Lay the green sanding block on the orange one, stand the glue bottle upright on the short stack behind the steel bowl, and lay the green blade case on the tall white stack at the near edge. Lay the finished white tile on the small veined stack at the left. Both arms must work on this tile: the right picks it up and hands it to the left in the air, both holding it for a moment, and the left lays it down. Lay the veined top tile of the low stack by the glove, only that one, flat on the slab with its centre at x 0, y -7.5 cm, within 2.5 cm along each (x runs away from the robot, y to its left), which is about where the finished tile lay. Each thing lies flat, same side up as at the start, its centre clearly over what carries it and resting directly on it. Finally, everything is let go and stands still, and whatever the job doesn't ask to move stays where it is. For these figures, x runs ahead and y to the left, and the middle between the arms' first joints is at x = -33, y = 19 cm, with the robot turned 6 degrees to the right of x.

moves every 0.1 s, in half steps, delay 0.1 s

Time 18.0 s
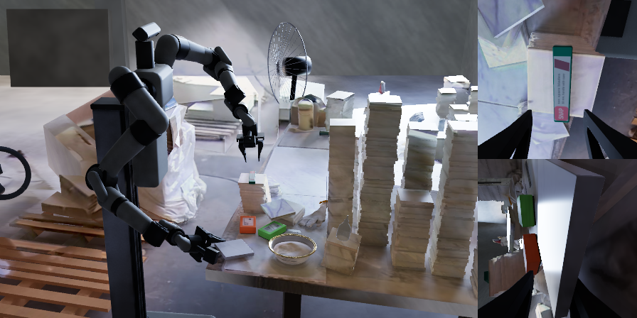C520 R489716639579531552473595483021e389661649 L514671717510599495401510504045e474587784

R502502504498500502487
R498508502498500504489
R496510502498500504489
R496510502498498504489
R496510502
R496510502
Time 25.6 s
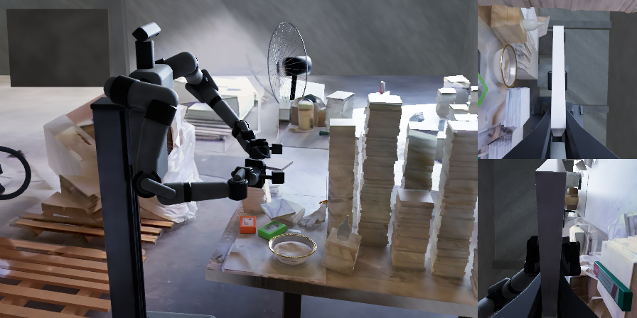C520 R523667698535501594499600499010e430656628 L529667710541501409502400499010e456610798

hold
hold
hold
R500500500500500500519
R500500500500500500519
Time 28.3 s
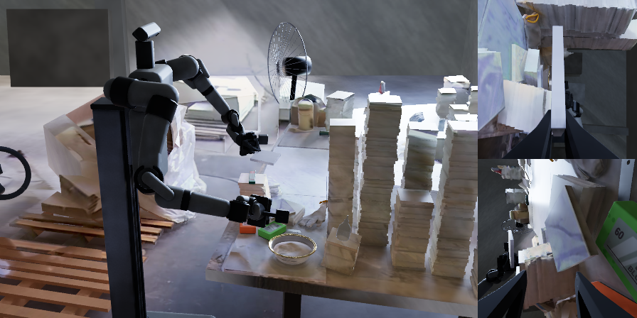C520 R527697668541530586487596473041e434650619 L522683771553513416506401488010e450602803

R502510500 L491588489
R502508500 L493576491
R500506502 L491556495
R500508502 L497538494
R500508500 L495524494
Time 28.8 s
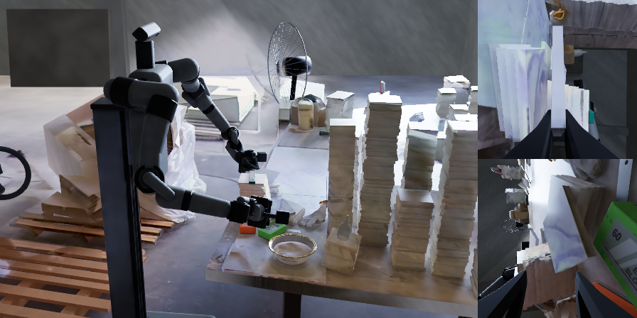C520 R527698668541529586487596474041e434650620 L521702770552513416507401488010e452619798

R500506500 L498516496
L494510499
L494506499
L494504499
L494504499
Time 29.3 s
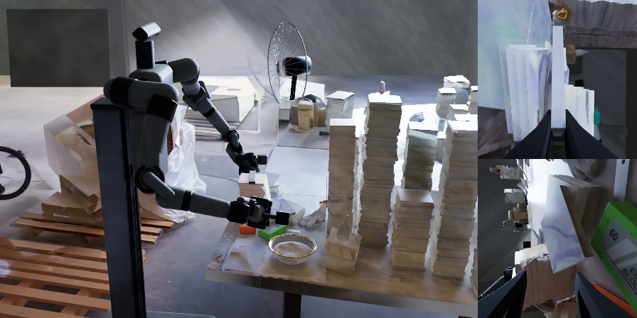C520 R527698668541530586487595473041e434650620 L521704770552513416506401489010e453622796

L492506501
L496502498
hold
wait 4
R500506500 L498502500500500500506
R502512502
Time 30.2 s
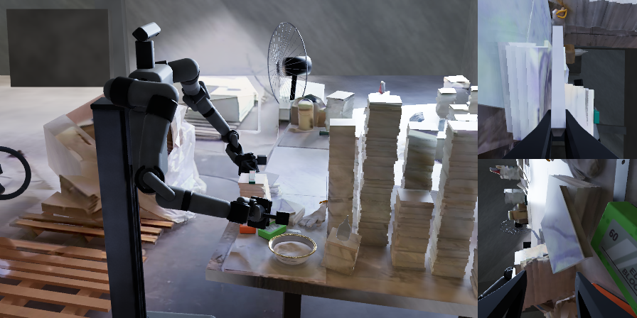C520 R527699668541530586487595473041e435650620 L521704770552512416507401490010e453623796

R504524504 L500500500500500500514
R509532505 L500500500500500500514
R511528509 L500502500500500500528
R513522513 L500502500500500500520
R516508520 L500500500500500500523
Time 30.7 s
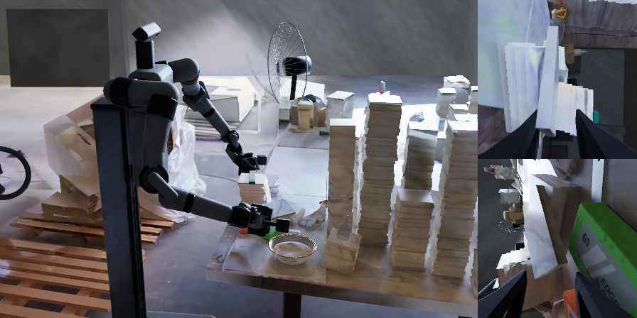C520 R528706670541531586486595472041e437651622 L521704770552512416506401490036e453623796

R517498524 L500500500500500500514
R515496527 L495500511500500500508
R515500525 L488500521
R515502525 L477500534502500502500
R515498527 L472500539
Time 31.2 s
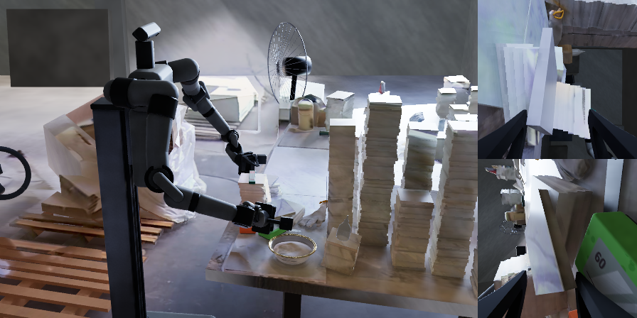C520 R531707676541530586487595474041e441651626 L520703771552510415505401491053e453622797

R512496519 L472486539507502505500
R509496513 L477470532511502507500
R507498505500500500460 L484450522513506509500
R504496502500500500460 L492436519517508508500
R504494502502500500473 L500432518517506506500
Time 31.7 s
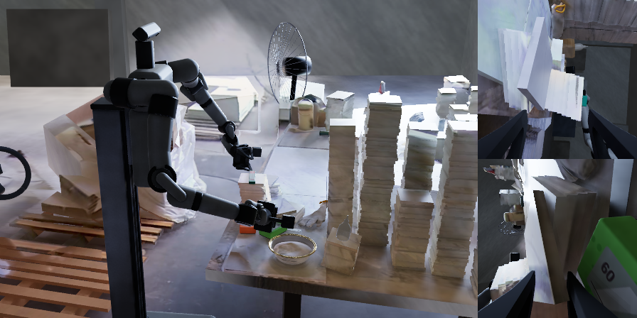C520 R533707680541530586486595474022e442652628 L514696778549518415510402486053e450612801

R502500498500500500484 L498438516517504506500
R498504496498500500484 L493462511511504507500
R496506496498500502485 L493478507507502505500
R498504496 L496494504
R500504498 L494500503
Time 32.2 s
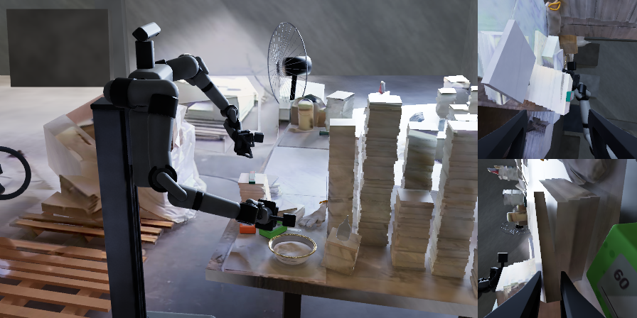C520 R534706680541528586487596475016e443652628 L515684780546526415512403477053e449598804

R498504498 L496504502
R498504496 L496504502
R498504498 L496504502
L496504502
hold
R500504498
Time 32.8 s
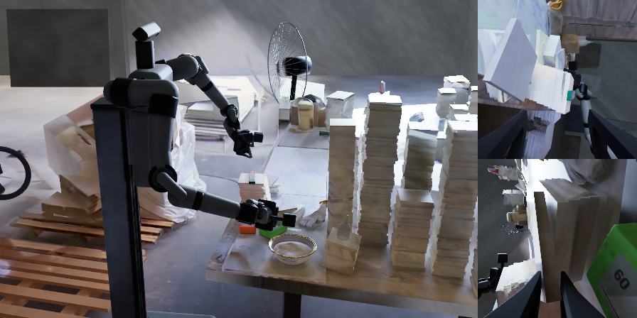C520 R534705680541529586487596474016e443652628 L514684780545527415513404476054e449597804

hold
R498504498
R495498494500500500490
R495490492504500498490
R493472489510500495490
R488458485516500494490
R480458464514498495488
R475458450512500495490
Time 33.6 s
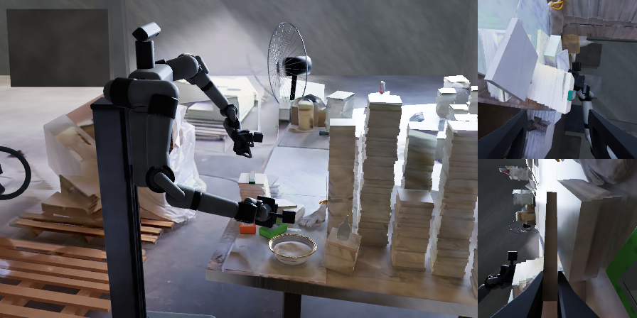C520 R533700679542523588490597480011e440652626 L514684780545527415513404476054e449597804

R463464431508504497491
R456464424508508497491
R443482413504520500491
R435494410502530500491
R425508417502534502491
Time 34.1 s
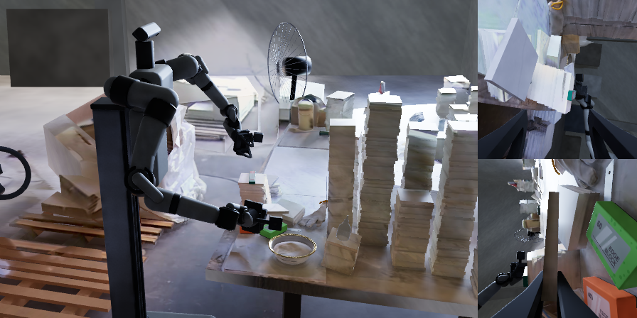C520 R522696658552522583488598482010e424650618 L514684780545527415513404476054e449597804

R423510419504534502491
R430506421502534500491
R436504424502532500491e408486509
R450514445502522500491e442486504
R464522459500512500491
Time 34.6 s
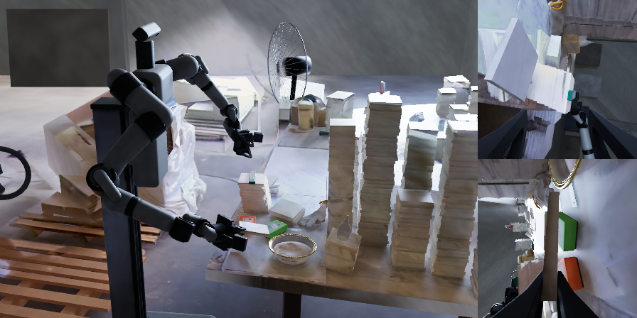C520 R505703635573527563479596484010e399649618 L514684780545527415513404476054e449597804

R483520472500504498491
R495520474498502498491
R503514488
R506506497503500494491
R504504498502500496514
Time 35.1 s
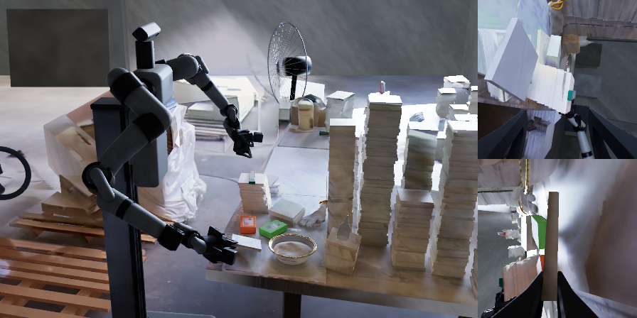C520 R500710629575529559476596483010e396648617 L514684780545527415514404476054e449597804

R504504496
R504500498500500498519
R506492499502500496509
R508488501502500496518
R508490499502500496514
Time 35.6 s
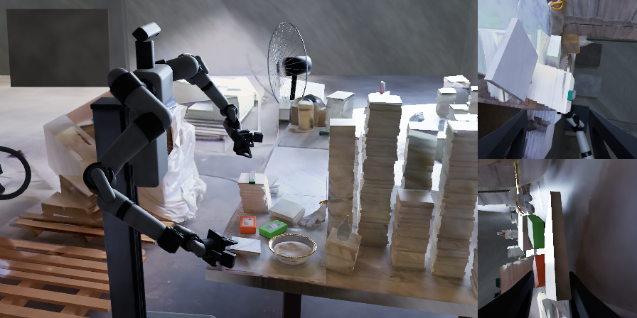C520 R499712629575530559476595483033e397648617 L514684780545527415514404476054e449597804

R508488501502500496508
R508488501
R506490501
R504492500
R504494500
R504494502
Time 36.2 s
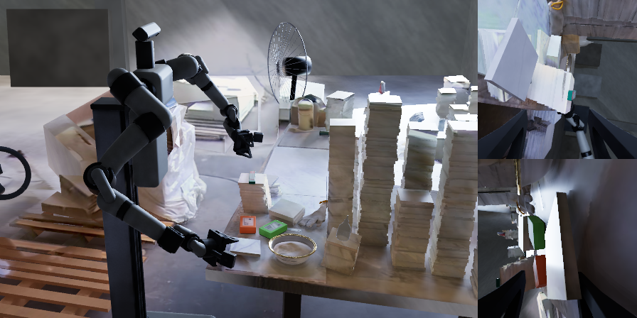C520 R499712628575530559476596483043e397648617 L514684780545527415514404476054e449597804

R502496500
hold
hold
R500500502498500504500
R500500502495500509500
R498504502484498520500
